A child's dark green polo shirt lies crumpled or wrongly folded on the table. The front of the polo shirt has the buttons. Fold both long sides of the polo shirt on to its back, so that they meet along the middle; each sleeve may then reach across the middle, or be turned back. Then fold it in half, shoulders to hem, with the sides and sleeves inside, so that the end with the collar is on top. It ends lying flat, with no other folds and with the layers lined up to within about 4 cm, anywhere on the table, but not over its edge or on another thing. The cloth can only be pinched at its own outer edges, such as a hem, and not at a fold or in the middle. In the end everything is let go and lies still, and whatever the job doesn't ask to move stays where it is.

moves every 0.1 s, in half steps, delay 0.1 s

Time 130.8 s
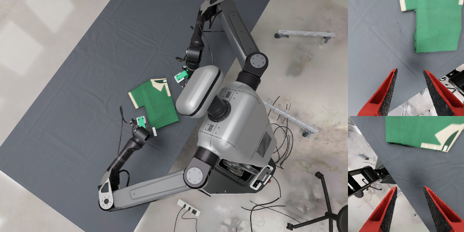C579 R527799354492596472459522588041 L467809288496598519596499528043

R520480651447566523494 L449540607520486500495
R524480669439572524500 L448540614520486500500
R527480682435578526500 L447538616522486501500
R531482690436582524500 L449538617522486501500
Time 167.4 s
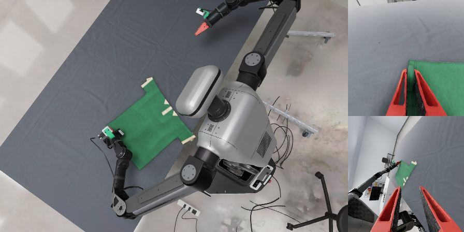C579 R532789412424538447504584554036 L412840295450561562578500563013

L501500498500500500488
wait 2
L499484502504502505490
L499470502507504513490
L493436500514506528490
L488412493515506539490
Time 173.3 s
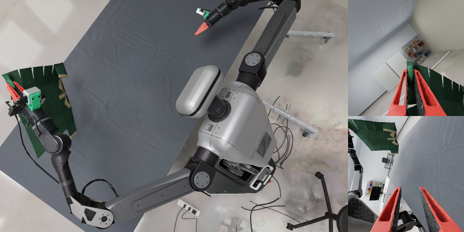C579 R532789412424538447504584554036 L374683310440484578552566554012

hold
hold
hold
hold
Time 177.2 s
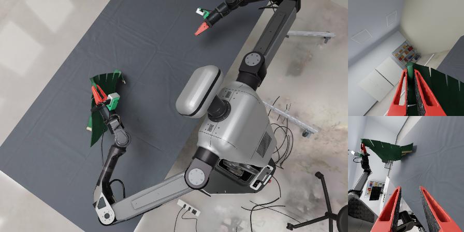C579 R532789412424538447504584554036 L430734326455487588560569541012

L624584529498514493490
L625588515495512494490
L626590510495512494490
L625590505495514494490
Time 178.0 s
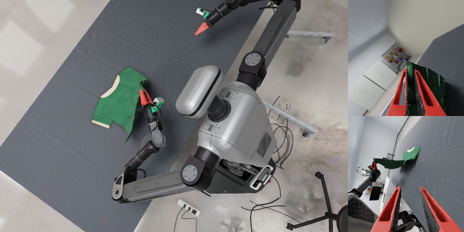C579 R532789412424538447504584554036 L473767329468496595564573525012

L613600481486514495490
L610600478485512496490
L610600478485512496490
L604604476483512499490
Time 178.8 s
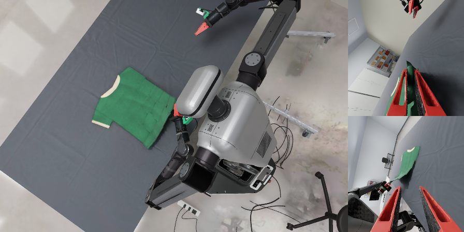C579 R532789412424538447504584554036 L512806321485518597558581494012

L579588475475510496490
L570574481479514494490
L562566482485518493490
L548552484495522496490
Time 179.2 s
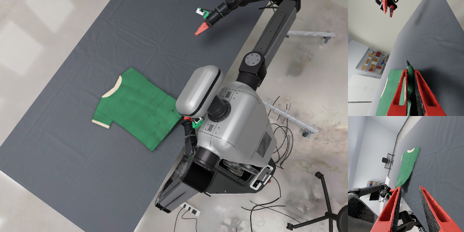C579 R532789412424538447504584554036 L525820317494531595557579478012

L537544481503524502490
L522534481506518505490
L512526484508514503490
L509514489504508501516
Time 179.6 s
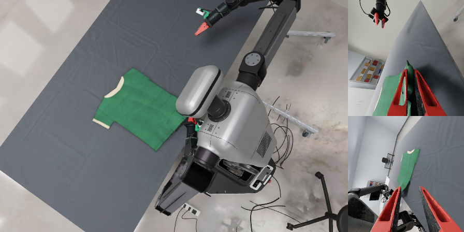C579 R532789412424538447504584554036 L530825316506526596552581475012

L503508492499502502516
L504502495498500499512
L504500495
L502500497
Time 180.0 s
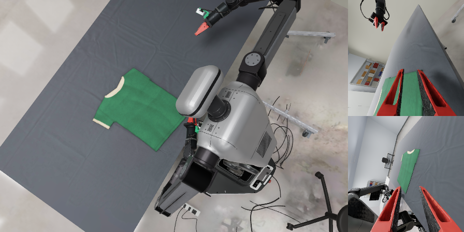C579 R532789412424538447504584554036 L531827315508525597550582474027

L502500497
L501500496
L502500497
hold
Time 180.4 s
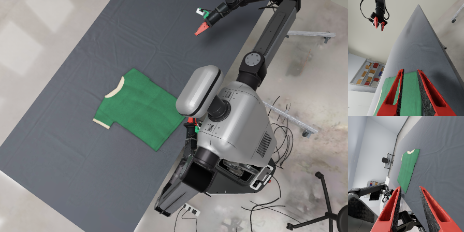C579 R532789412424538447504584554036 L531827315508525596551582474027

hold
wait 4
L499498492
L498494483
L491488476498496496511
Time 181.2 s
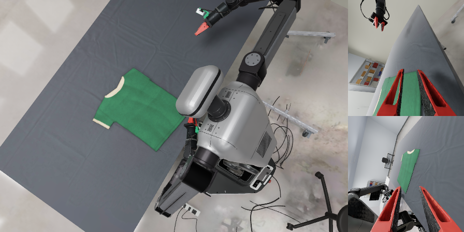C579 R532789412424538447504584554036 L531826314508525596551582474027

L483486472496492492511
L469486489493480480511
L454488508490470467506
L442488543487460455500
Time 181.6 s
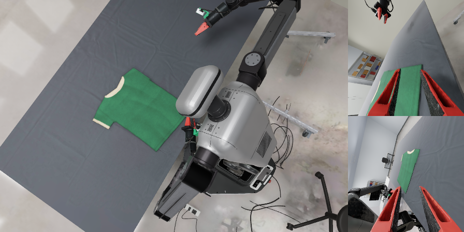C579 R532789412424538447504584554036 L525825310499531595567571477042

L431488571486452446500
L428482591488448443500
L429480597489448442500
L428476601489450442500
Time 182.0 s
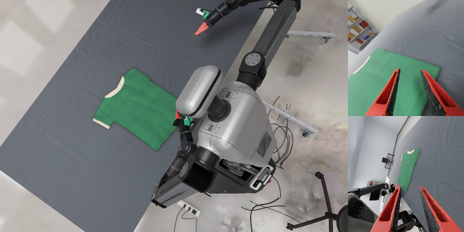C579 R532789412424538447504584554036 L510827322481550585595532502042

L427476603488450446500
L419480602486450446500
L419480602486450446500
L413478600484448448500
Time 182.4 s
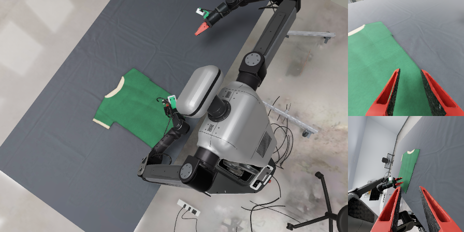C579 R532789412424538447504584554036 L497827338479570568592490538042

L415478598483448449500
L418484594485454453500
L424492590488458456500
L441504571490466467500
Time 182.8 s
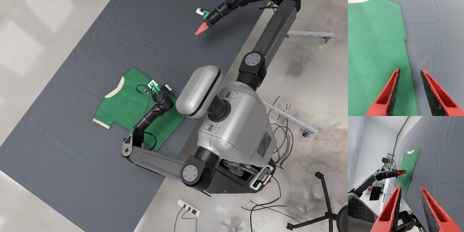C579 R532789412424538447504584554036 L482827354488584552564467569042

L455512556493476477500
L482516537497488488500
L490514523500494497500
L500508513
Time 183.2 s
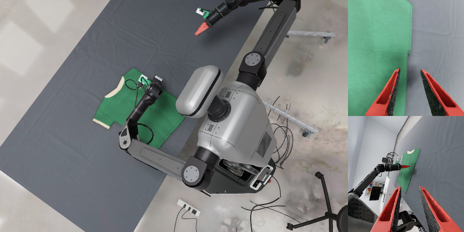C579 R532789412424538447504584554036 L476830361491588547552464577042

L501502508
L501500506
L498500506
L498500506
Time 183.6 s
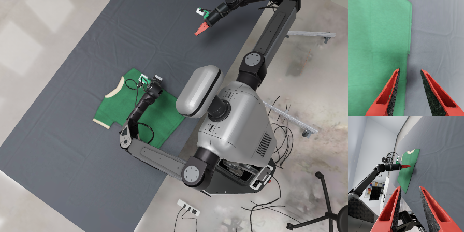C579 R532789412424538447504584554036 L477830361491588547552463577042

hold
hold
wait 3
L500506503
L502512507
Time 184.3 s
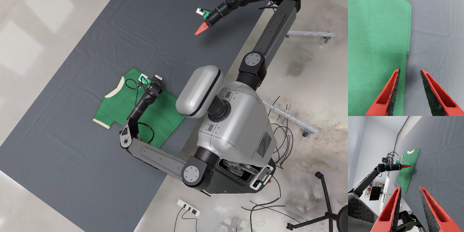C579 R532789412424538447504584554036 L477831362491587548552463577042

L506524509500502500500
L509532512501504498500
L508530509
L505522506500502500500
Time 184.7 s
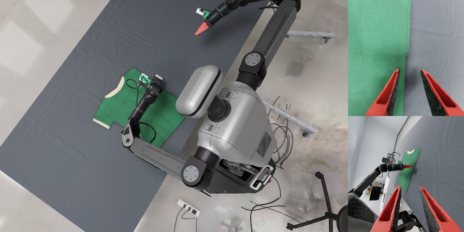C579 R532789412424538447504584554036 L477836364492587548552462576042

L504512505500502500460
L503508502500502500460
L503504500500500500472
L503502500500500500490
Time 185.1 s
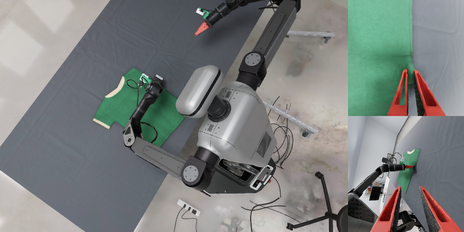C579 R532789412424538447504584554036 L477837365492587548553462576011

L503500500500502500490
L503500500500500500490
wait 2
L498492496505500496490
L494484491509500492490
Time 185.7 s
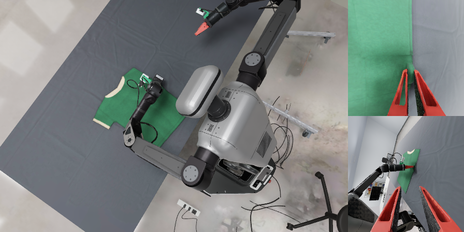C579 R532789412424538447504584554036 L478837365493587549553462575011

L486466479518500486490
L470454467522498484490
L455438453523498483490
L447430444523498483490
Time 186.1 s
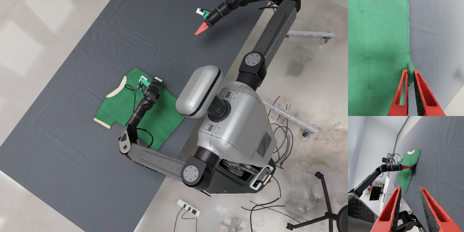C579 R532789412424538447504584554036 L478829361505578562549444567011

L439436435521496486490
L435446430517496491490
L436468426516496489490
L433486423517496488490
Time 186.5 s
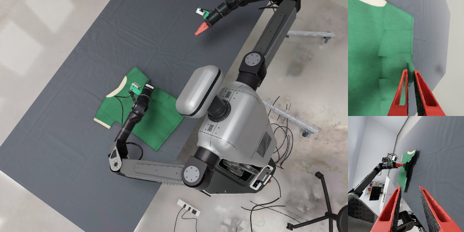C579 R532789412424538447504584554036 L470819352511569572543431559011

L432516421517494488490
L437536421514494488490
L445560427510494487490
L450566437509494489490
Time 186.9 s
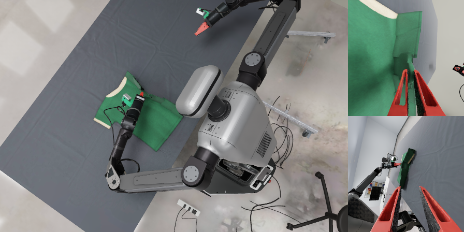C579 R532789412424538447504584554036 L461820340517557580538421548011

L464562452507494490490
L472554464506494492490
L483536479503496492490
L490522487502496494490
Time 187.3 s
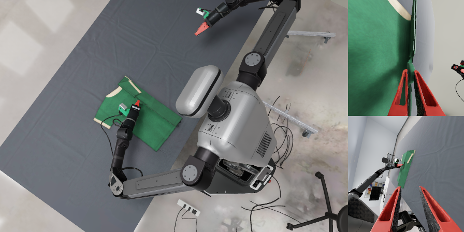C579 R532789412424538447504584554036 L455831332519551584532416544011

L492508494501498498517
L495504496498498499517
L495502496498498499513
L495500496
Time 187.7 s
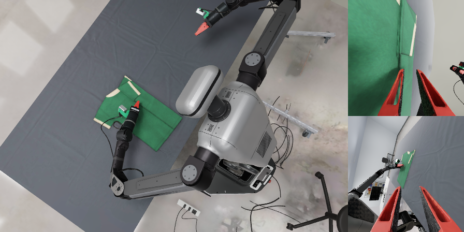C579 R532789412424538447504584554036 L455832331519550584530415543026

L495500496
L497500498
L497500498
L497500498
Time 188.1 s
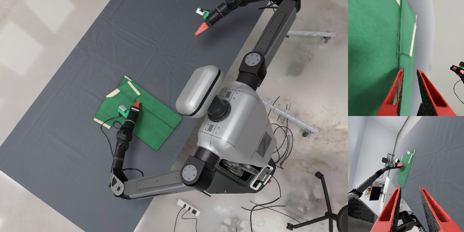C579 R532789412424538447504584554036 L455832331519550584531415543027

hold
hold
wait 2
L498494493
L495490486
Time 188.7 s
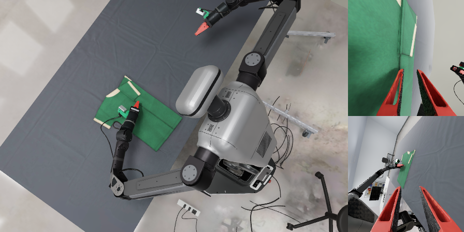C579 R532789412424538447504584554036 L454832331519550584530415544027

L492480474501504506500
L491472466500508510500
L480470460499518524509
L473472459496526538509
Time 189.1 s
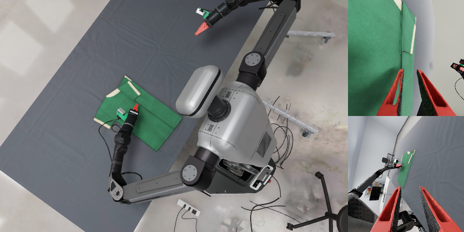C579 R532789412424538447504584554036 L452829324520553583541419542030

L466480469497536550506
L464486478495546562500
L461490482494550564500
L455492483495552566500
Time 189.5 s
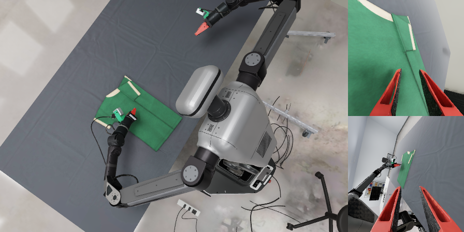C579 R532789412424538447504584554036 L447827318521564574580445524036

L457492484494554564500
L458494486493556562500
L457494487491558561500
L461494488492560560500
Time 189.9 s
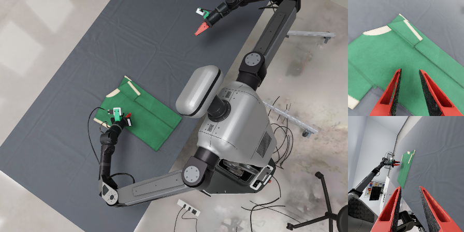C579 R532789412424538447504584554036 L438827313517576562598487488036

L463492489490562556500
L460494487489562554500
L460494490487564553500
L461498488486566552500
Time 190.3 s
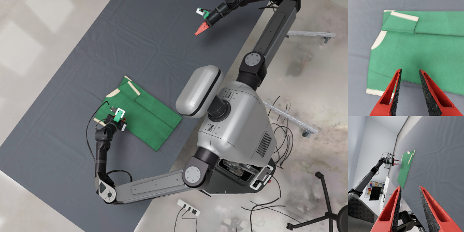C579 R532789412424538447504584554036 L430827309511587549580521444036

L460498490484568548500
L460498490480568545500
L460496490479568544500
L462496491478570541500
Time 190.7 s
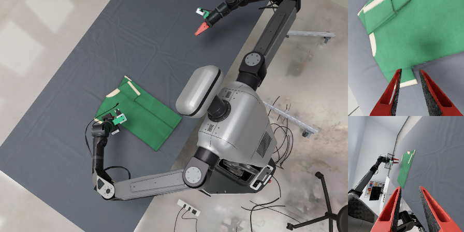C579 R532789412424538447504584554036 L422827305502594535540531414036

L460498490475570536500
L459500488472570537500
L462504491473566532500
L466510492473562525500
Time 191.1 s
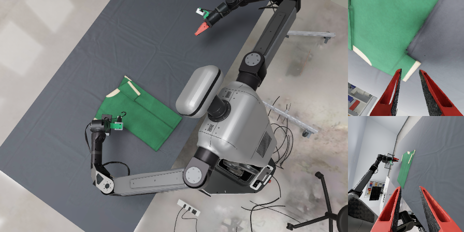C579 R532789412424538447504584554036 L413828300489598517478515404036

L472520497478544519500
L482526501485530513500
L495528506492518507500
L502528504497508500500
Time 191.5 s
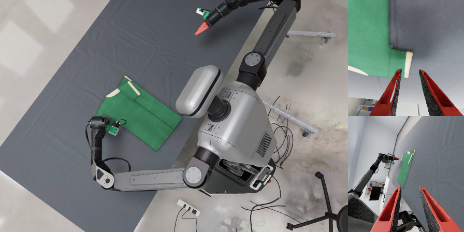C579 R532789412424538447504584554036 L407831299481598510455500411036

L504518505
L504508505
L504502508
L504502505
